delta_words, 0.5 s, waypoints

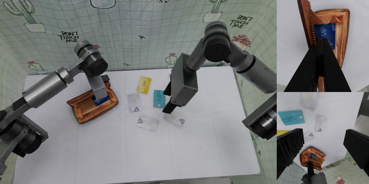R 105 640 236, -27 93 -25, -11 -29 -95, 69. L -170 745 319, -5 100 -1, 45 2 -89, 0. Camera 832, 0 92 39, 100 0 0

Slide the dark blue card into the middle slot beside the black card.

R right 0 open 1 L left 2 up 2 away 3 tipaway 0
